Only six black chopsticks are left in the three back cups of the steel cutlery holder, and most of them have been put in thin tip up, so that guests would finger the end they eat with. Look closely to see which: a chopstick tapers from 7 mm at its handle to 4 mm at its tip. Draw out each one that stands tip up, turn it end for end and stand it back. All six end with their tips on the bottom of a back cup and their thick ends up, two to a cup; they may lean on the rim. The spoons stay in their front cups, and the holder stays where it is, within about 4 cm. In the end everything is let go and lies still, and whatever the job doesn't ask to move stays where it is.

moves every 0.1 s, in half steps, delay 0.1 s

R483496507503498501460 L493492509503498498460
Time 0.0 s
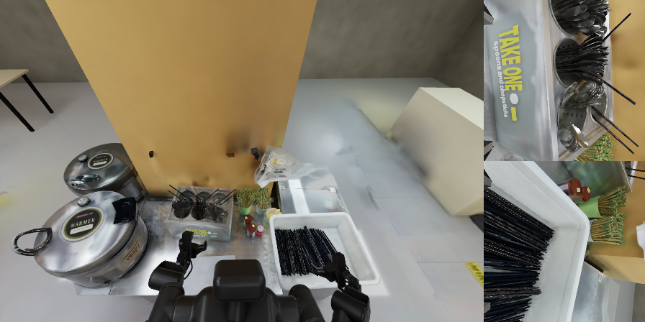C546 R607770335468558575591499540107e578753226 L445771361512558581599501484107e427765246

R468494517504494502460 L488486514508494498460
R433488532510490506460 L474472531516488495460
R408482545513486506460e503498498 L462464541521484492460e495498496
R384476555517482509464e512496500 L449450556529478490461e494500501
R375478555516478507476 L437444563532474491472
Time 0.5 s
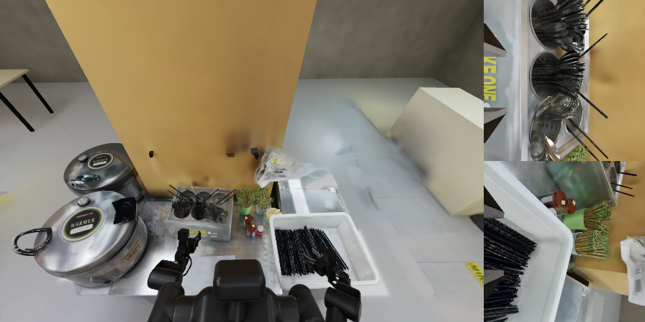C546 R593767342460551576588499547050e577754227 L439764369507545589600498494048e429765247

R368476559517478509490 L438446569530472487487
R369472561519478509500 L437448574526468485500e515516554
R368470559517480509500e527512538 L437456579517466481500e516518586
R369472557514482508500e535510544 L438466583507466477500
R365472547510484506500 L436474589497462472500
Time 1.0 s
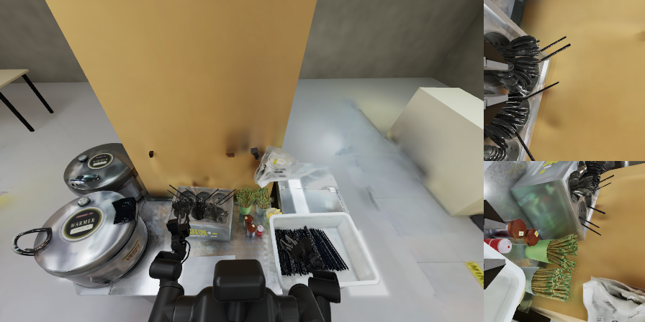C546 R562761357445537575580498560033e579757235 L423752387485527595597484520028e433768260

R362470542506488506500 L437480593491460468500e544494662
R360464538502492503500 L436478596488458468500e517474659
R359462537501494502500e498530599 L434484597485460467500
R356458536501492502500e487528612 L445484588487466470500
R359460532500492500500 L452486577489468474500e495450605
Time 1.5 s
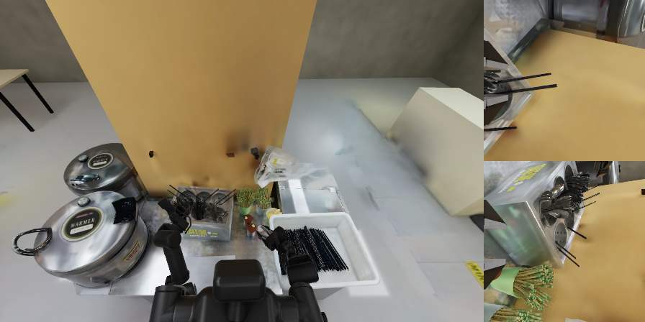C546 R529755368440534572576499565033e579764253 L407749409462545581575465556028e441765295

R363458535501494502500 L467490554493478481500e485462569
R366462533501494502500 L477492537496486489500
R394470525 L486496520497492495500
R421476519 L494496510
R458488511e491496540 Le464500494
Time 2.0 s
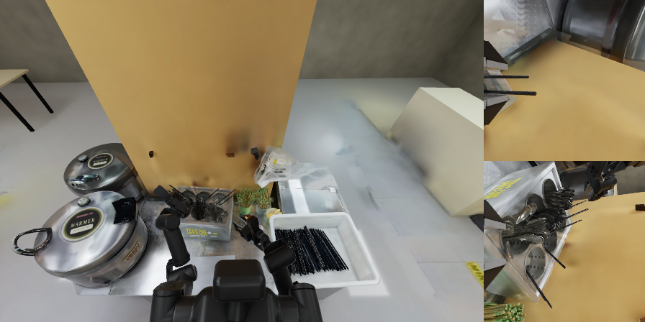C546 R499747375437534570574500567033e566768277 L400748419456554572561460568028e440757310

R480494505e510494524 Le455502487
R500500504 L496506498
L502506499
hold
hold
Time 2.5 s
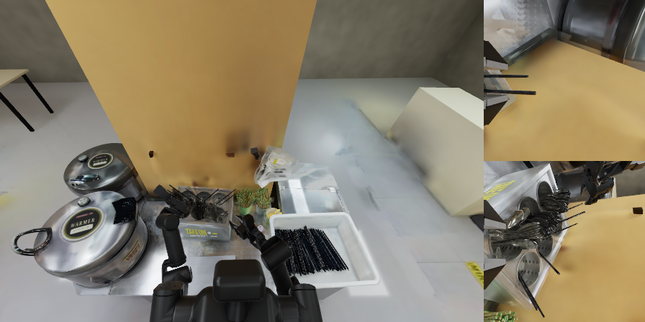C546 R495746376437534570574499567033e566767282 L400748419456554572561459568028e434757309

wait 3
L496508505
L493518509
L488530519
L484538528498502501500e453494495
Re519496509 L479538536e444486500
Re523494512 L473536537
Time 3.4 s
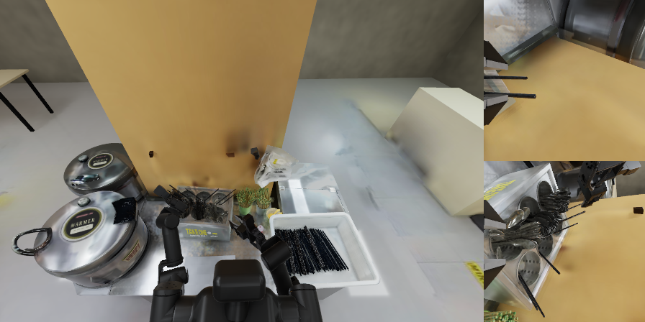C546 R495746376437534569574500568033e566767282 L397754424457554572561459568028e430756309

R505498504 L481530539
L477522537
L483516526e475482512
L490508518e474486506
Re519494509 L494504510499500503472
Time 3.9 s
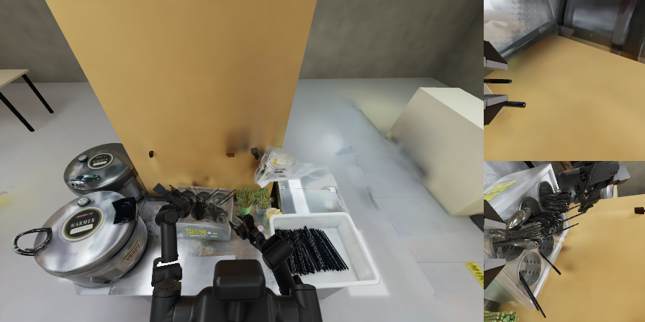C546 R495746376437534569574499567033e569766283 L392761432456555571561460568028e424753312

Re523494512 L500502507501500502472
R505500504 L500498504500500500483
R502498503
R502498503497500506500 L492482502
R501498506495502512500 L485466502
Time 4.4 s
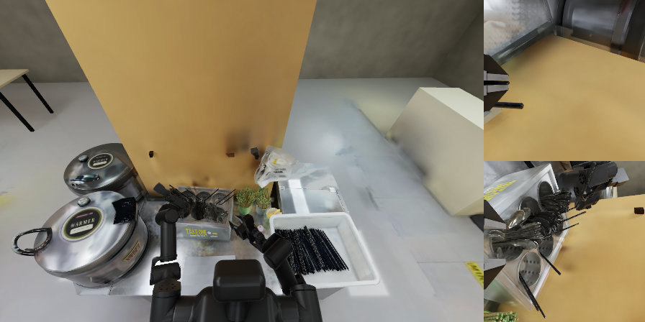C546 R495746376437534569574500567033e571766284 L391761433456555571561461568005e422751313

R502498511493506520500 L467428503
R500500512491508528500e484508470 L456400505e461460525
R501500518487512540500e477510460 L443372506e458446534
R507502524483516545500 L440366505
R505502525479516552500 L464384494511502491496
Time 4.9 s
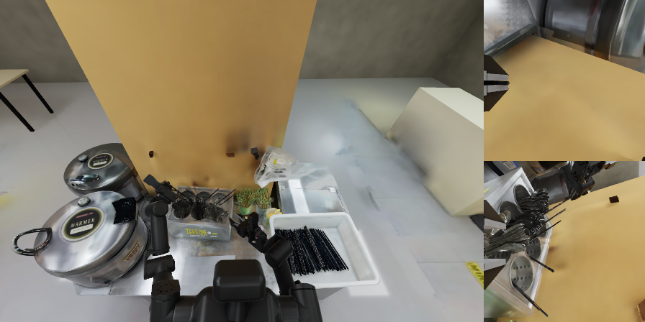C546 R495745380434523572575524562033e566768278 L382742433456556571562461569005e416744317

R505498525480516553500e447506457 L486404480517502481496
R510490524479518554500e479502475 L531450454524504465496
R512482525476518554500 L567476437534506452496
R515466521472516551500 L592514420536508444496
R516452519471514550500e504500511 L597524413539508440496
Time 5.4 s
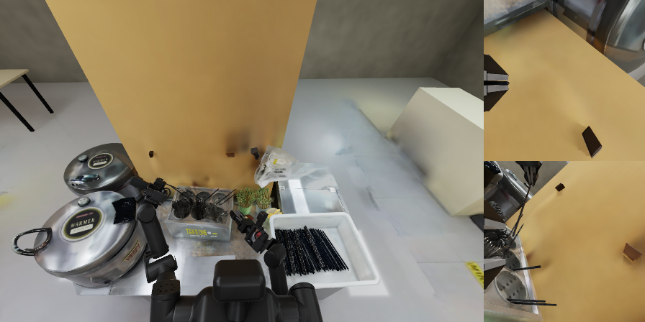C546 R496740386438506578560569542033e557769271 L389725424476549583549432555005e420748314

R519438517472514547500e509498520 L602528412541508439496e592592392
R516436511473512544500 L605528415542508441496e589580375
R511438507477510537500 L612530427538508447496
R508444505483508531500e503498524 L622530440538508450496
R504460502491504519500e515498521 L630530453537510457496e509526351
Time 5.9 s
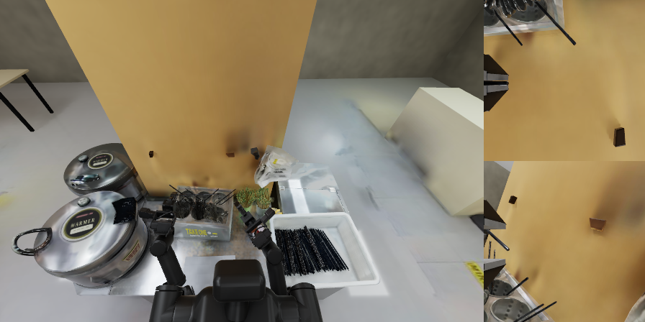C546 R501726390447504584530594515033e556769275 L416729405502518598506402518005e440767287

R500474500494502510500 L635534462535512461496e506512373
R500484500497500506500 L609528473527510470496
R499488498e530498512 L583522479518508480496
R502496499e548496514 L542508489512504488496e489498474
R496498498 L520508495503502494496e469498486
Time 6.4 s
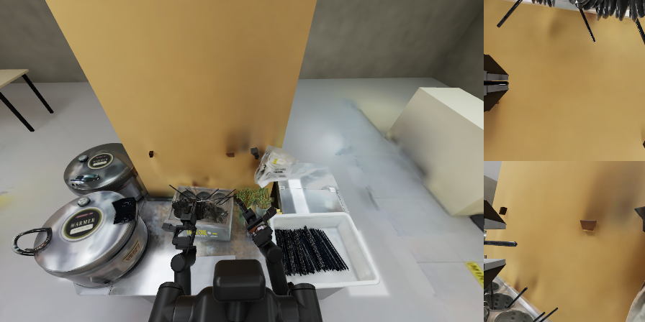C546 R502722390448504585522597510033e560768278 L441734398510490599479403492005e443770263

R494496497 L508500498
R496494498e512498505 L506498499
R499496498e512498505 L502496499
R498496497 L500496500
R498494497
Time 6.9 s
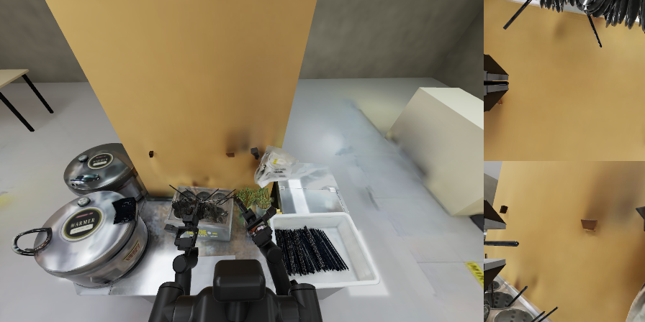C546 R502722390448504585523597510033e564768280 L443735397510489599477403492005e440770262

R499496498 L500496500
R499496498 L500496500
R499496498 L500496500
R499496498
R499496498
R499496498
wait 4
R492502510
R486502520
R479506536e511490542
R475506545499502498500e516486555
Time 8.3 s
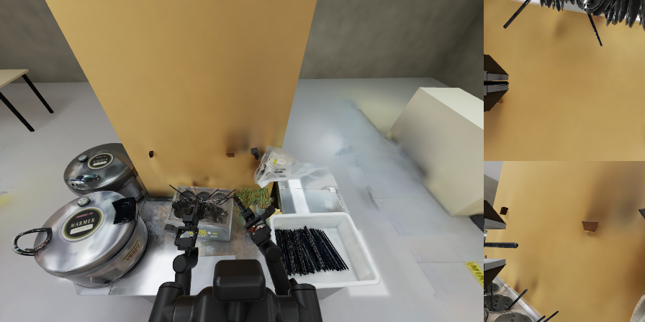C546 R500722392447503585522597510033e563767282 L443735397510489599477403491005e440770262

R476506538
R480502526
R491502517500500500467e523488528
R494502510500500500467e537486527
R498504504501500497478
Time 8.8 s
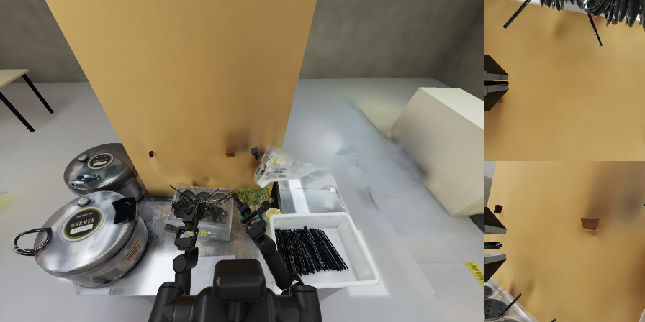C546 R496722399448503585522597510015e566765291 L443735397510489599477403491005e440770262

R496502500502500499494
R497502499500500500494
R497504499499500498494
R498504501
hold
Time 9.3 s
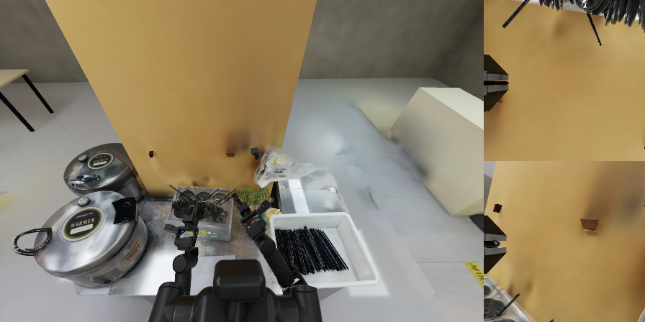C546 R496722400448503586523597510007e569764293 L443734397510489599477403491005e440770262

hold
hold
R497504499
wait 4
R499504498 L500502500500502500528
R499506498 L500502500500502500528
R509498511e527488519 L496504500500498500521e460496498
R520490526503502501494e536482530 L493504500500498500506e448494498
R513472553514508496494
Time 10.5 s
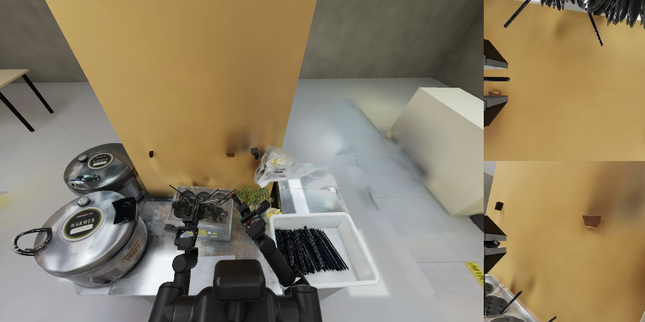C546 R496723401448504585524597510007e570762295 L443735397511488599477403491030e436769262

R497468569519512493494
R465464583525518488494 L494500501e460492503
R443464589530522480494 L494500501e449490504
R431476571517514467494e461446588
R440490556504510456494e487432591
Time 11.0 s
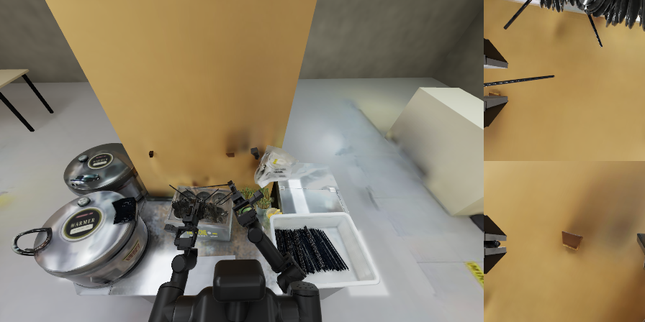C546 R489717419460494591539589523007e563756309 L443735397511489599477403492031e427768262

R460496538490506443494 L496498500e471492506
R465510523476502435494 L496498500e464490505
R471518515478500443494
R473530514483500452494e492432553
R469562507487500470494e488464528
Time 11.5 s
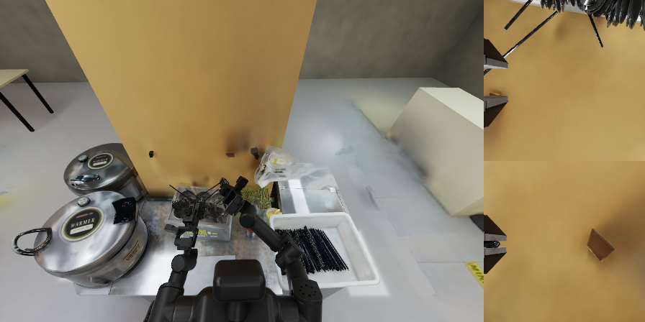C546 R478723426468528591578561509007e560740327 L443735397511489599477403492031e422766262

R470574508495500484494 Le482494506
R467598503497498495494 Le480494505
R468602500
R472600500
R475590501
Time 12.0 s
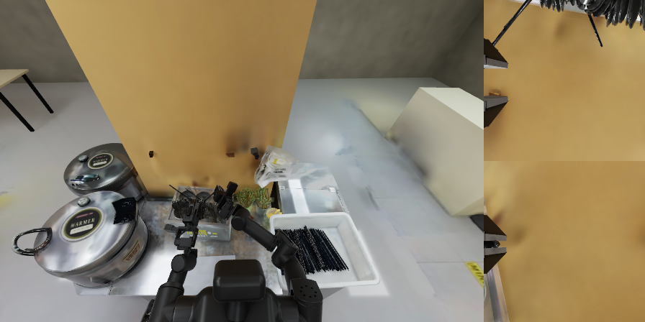C546 R470744427470534589585553508007e555739328 L443735397511489599477403491031e420766263

R482566501
R487550501e486500499
R491528501e494492506
R495514503 Le488496503
R499502503 Le488496503
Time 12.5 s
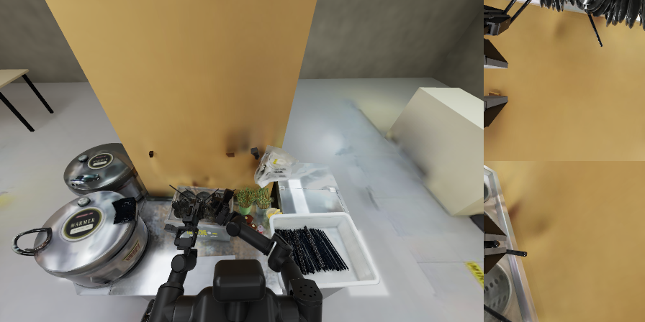C546 R466759427470535589585553507007e550741326 L443735397511489599477403491031e420766263

hold
hold
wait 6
R501500502500502500514
R501500502500502500514
R505492492500500500511
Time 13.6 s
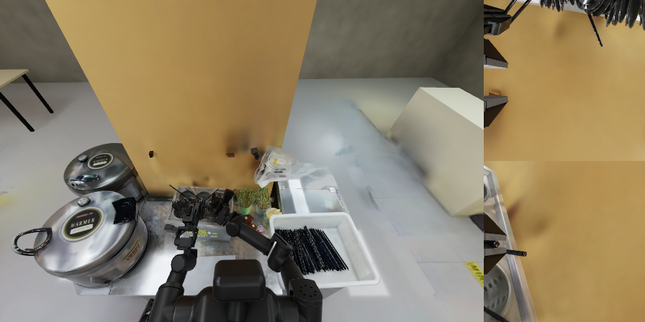C546 R466759427471534589584553507012e551741326 L443735397511489599477403491031e418765263

R512484486
R524468470e549494508
R532456456e562494507
R537440445503498498509
R540436437502498499509
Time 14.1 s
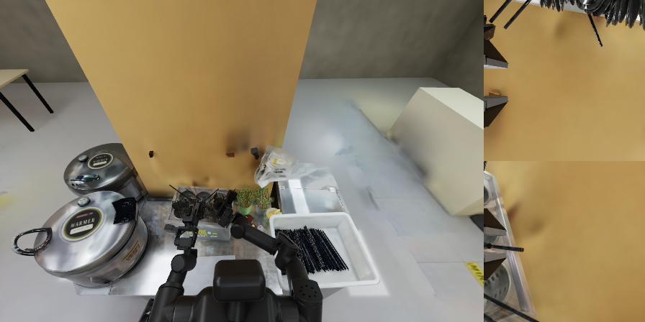C546 R472751420471534589585553507020e560741326 L443735397511489599477403491031e418765263

R544440441498498501507
R547442449
R564460479491496505500
R576480504486492508500
R594502542480492509500
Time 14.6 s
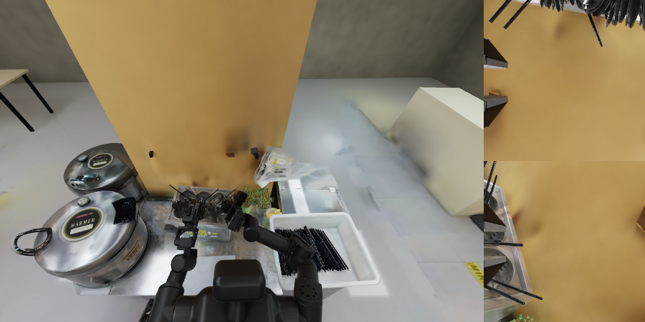C546 R485740410467538586583556507028e576739325 L443735397511489599477403491031e418765263

R593522563474490511500
R575540579470492504500e520472511
R544554579467492496500e482470529
R507552559472494496500
R494542545477498493500
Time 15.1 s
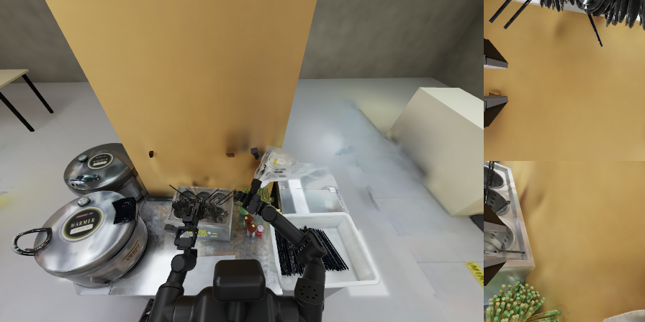C546 R500750424458557570580560499028e584732326 L443735397511489599477403491031e418765263

R488526523487496494500
R494510513495498496500
R499504505
R497502499
hold
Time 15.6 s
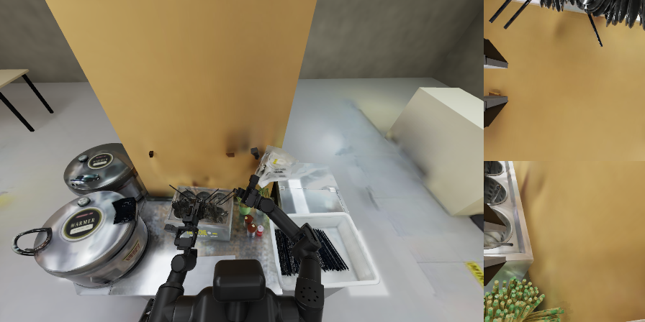C546 R499754429459564565582557496028e578728331 L443735397511489599477403491031e418765263

hold
R494508506
R489516513
R482526525500500496500
R480532533
R481526527
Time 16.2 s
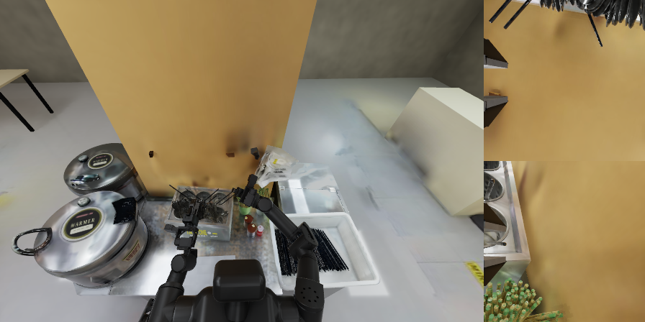C546 R496758433460565565583556496028e575728332 L443735397511489599477403491031e418765263

R491520519
R494512510500500500472
R496506505500500500472
R499504503499500498482
hold
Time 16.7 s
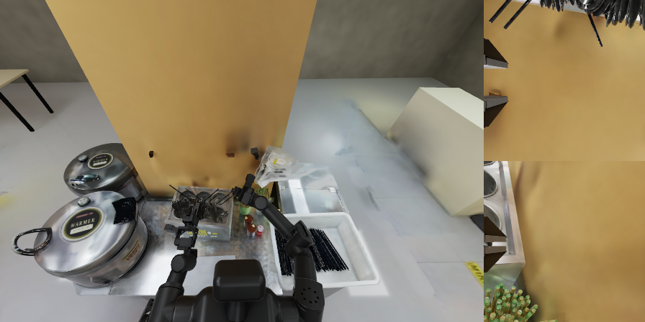C546 R494761436460565565583556496005e570726334 L443735397511489599477403491031e418765263

R507488500
R515472498 L502502499504498500500
R530434499 L503504498508498498500
R541406499 L507512496508498498500
R552378502 L507512496510498497500
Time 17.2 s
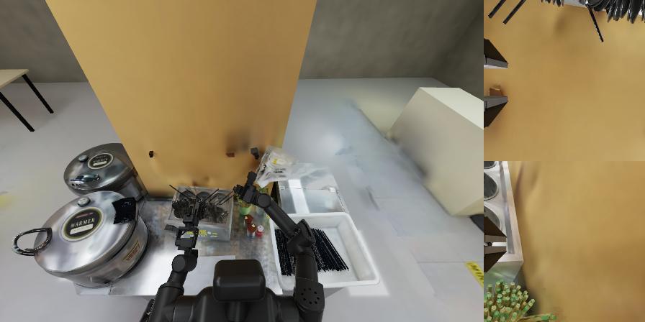C546 R498754435460566564584555495005e574724335 L443734397510484598477404486031e419765263

R556370500 L509514495511500496500
R552374486505492509496 L509514495511500496500e500500496
R544386469506484515496 L509516495511498496500e500500496
R534412447509472527496 L510514497511498498500
R518428429514462536496 L508516498511498498500
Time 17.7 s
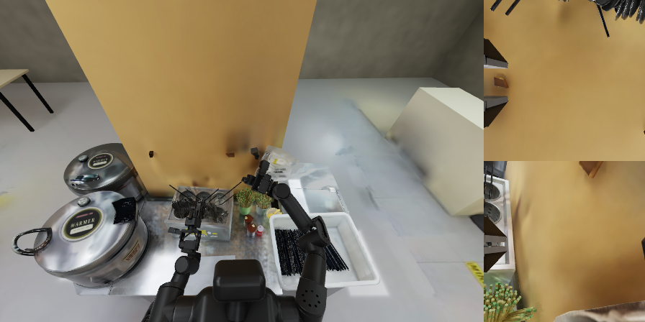C546 R510725430449561561578562504005e586717333 L445736396508472596474407474031e420766261

R501464423520466542496e555558444 L505512497508500498500
R478480423524472549496e537584436 L505512497503500498500
R454504425527480554496 L503508498
R446514436530490552496 L503508501502500499500
R450520446522494541496 L502504499e489496504
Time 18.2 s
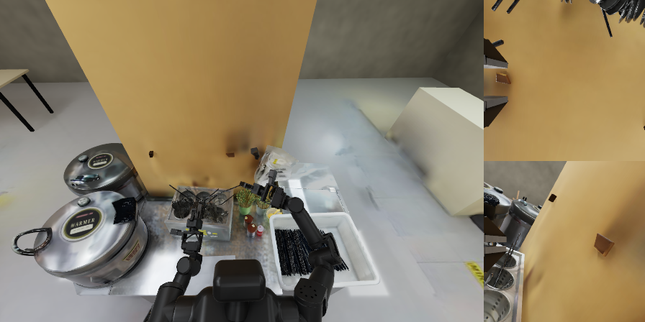C546 R504716412417517554542582539005e597730320 L446737395507466594473409469031e421766261

R461516458516494530496 L502504499e487496505
R481504479510498517496
R492506491502500508496
hold
hold
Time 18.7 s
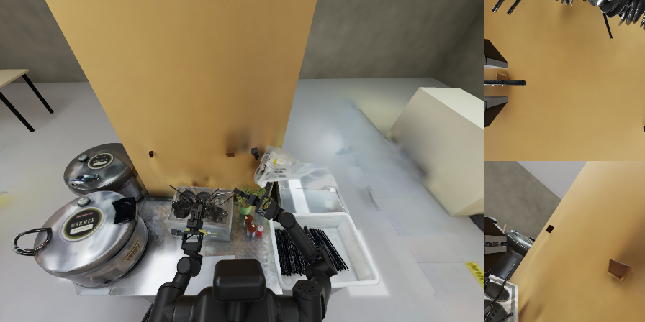C546 R498719405415496552525584548005e594742312 L446738395507466594472409469031e420766261

R500496500
R500496500
hold
hold
L500494512
L499490522
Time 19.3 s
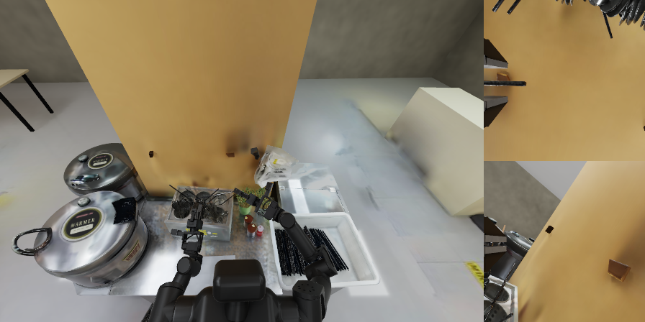C546 R498718405415495552525584548005e594742311 L446737395507466594472409469031e420766262

L498486536499498498500
L500482547
L503484540
L501490530
L501498518499500498469
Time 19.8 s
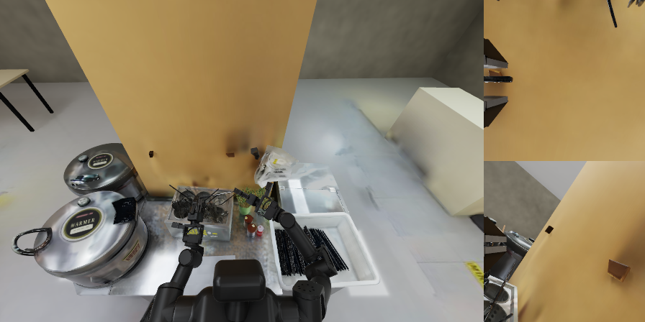C546 R498718405415495552525584548005e594742311 L446733403506465594472409468031e421766270

L501500509499500498469
L502504503500500500480e491496505
L501500502500500500494e491496505
L501500502500500500494
L500500500500500500494
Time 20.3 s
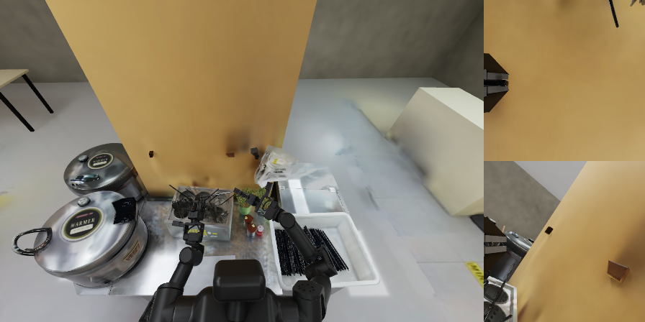C546 R498718405415495552525584549005e594742311 L446733405505465594472409468007e421766273

hold
R498504501499500498528 L500502500
R500504500499500498528
R500502500500500500522 L484502505498500501494
R499500498500498500507 L468502509
L434488522488496514494
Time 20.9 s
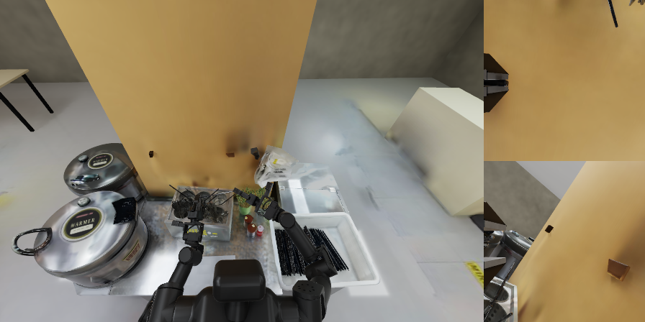C546 R498718405415496552525584548030e594742311 L445733406506466594472409469006e419765273

L412476531479492524494
L392442538472486535494
L390428542464486542494
L386410544466486548494
L385414545466486553494e418416565
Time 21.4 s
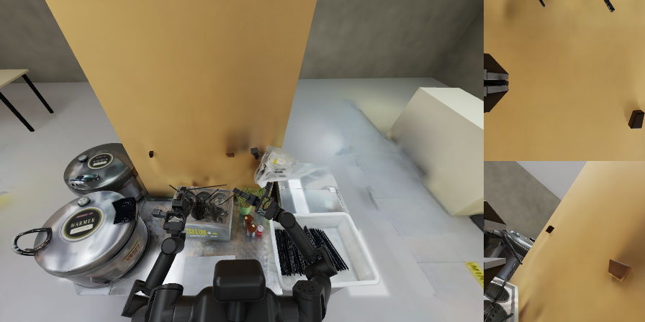C546 R498718405414496552525584548031e594742312 L422725415504494600500400494006e402754281

L381422547470492555494e421404556
L375430548473496557494
L367440550476498561494
L368448552476502561494
L369456549476504558494
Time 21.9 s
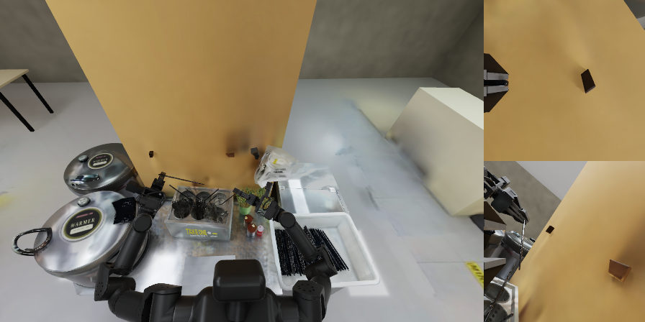C546 R498718405414496551525584548031e594742312 L393709427497521598550416520006e383729294

L372454547480504556494
L407482539484502544494e508446553
L440508528489500532494
L496556516491502517494
L524582505496500505494
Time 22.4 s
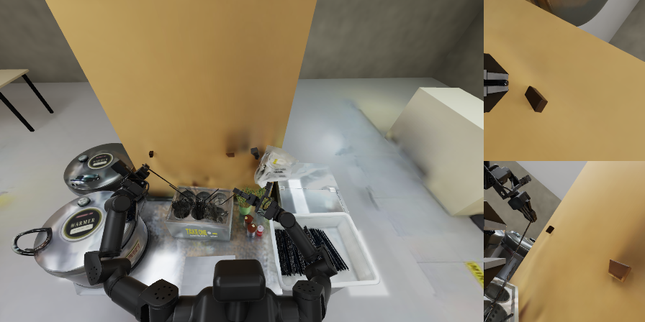C546 R498718405414496551525584548031e594742312 L370706436488533594579446529006e381713304

L542606501
L547614498
L551614496
L551614496
L549614497e525560492
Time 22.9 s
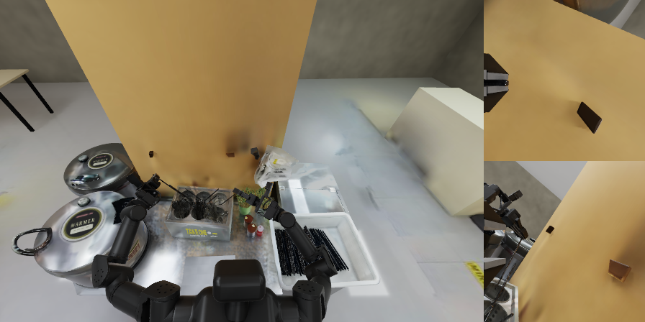C546 R498718405414496551525584548031e594742312 L380730436487533594580447529006e383723300

L549612497e531562493
L544600495
L539588496
L530570496
L523558496
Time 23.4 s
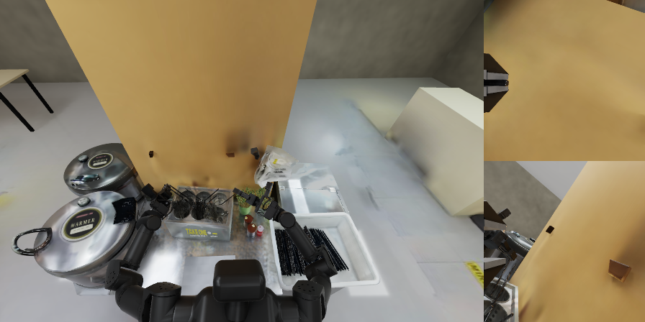C546 R498718405414496551525584548031e594742312 L390753436488533593580448529006e389734299

L512536497
L509526499
L503514501
L502508499
L502504499
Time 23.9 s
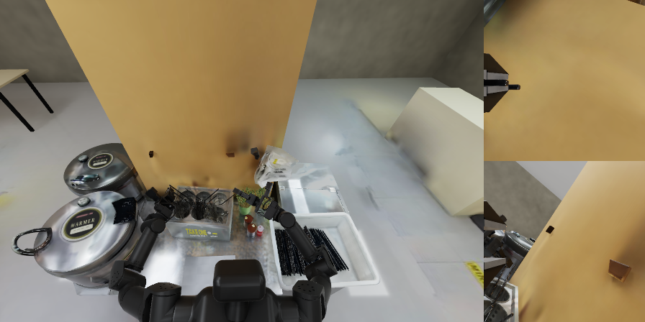C546 R498718405414496551525584548031e594742312 L393759436488534593580448529006e391737299

L500504500
L500504500
L502504499
L502504499
L500504500
L500504500
L500504500
L502504499
L502504499
hold
L500504500498500501514
L500506500498500501514
L497494490500500500512
L494482482
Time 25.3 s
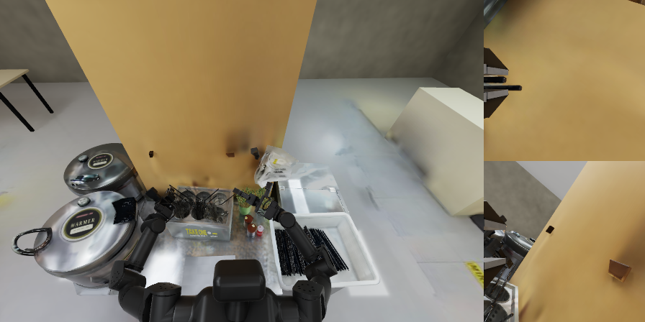C546 R498718405414496551525584548031e594742312 L393759435488534593580448529017e390737298

L486462464
L484448449
L499446454498494501508
L519454466497490499508
L563474493494488497506
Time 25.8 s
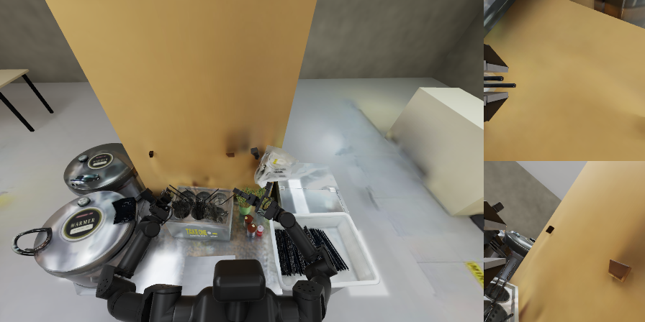C546 R498718405414496551525584548031e594742312 L392749426485535592579448533024e385734292

L590490514488482495500
L621512524477488488500e576546578
L624524522469494486500e581534582
L595524511469500486500
L572522504471504487500
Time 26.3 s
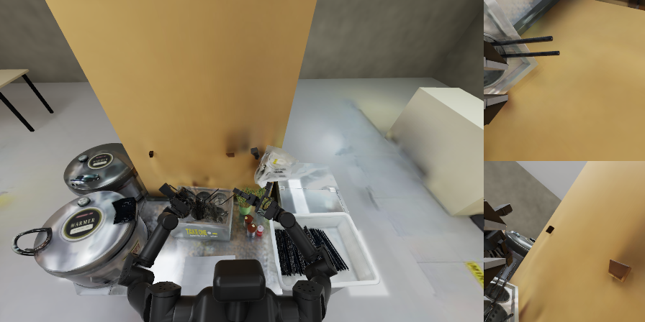C546 R498718405414496551525584548031e594742312 L415752428479555581571452551027e397741304

L532512502483502494500
L517504502494502497500
hold
hold
hold
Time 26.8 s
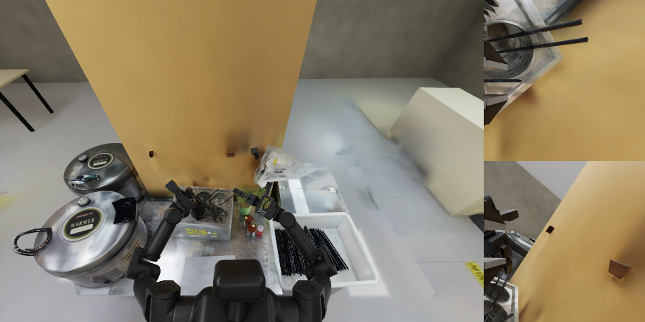C546 R498718405414496551525584548031e594742312 L422754428483564575569454555027e402740310

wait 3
L498508508
L497514518
L496526528
L494532536
L494528529
L496518521
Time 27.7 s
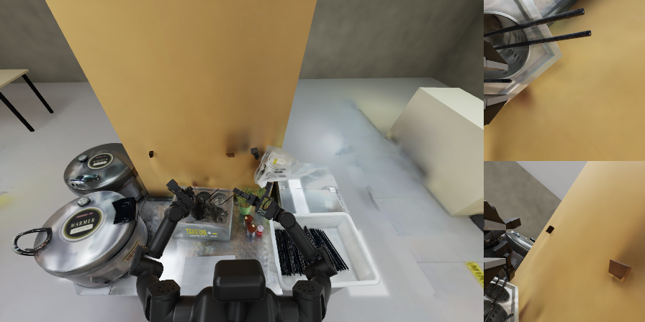C546 R498718405414496551525584548031e594742312 L421760434483564575569454556027e404740313

L498510513500500500472
L500506507500500500472
L499502503501500502483
hold
R504502500 L494484501
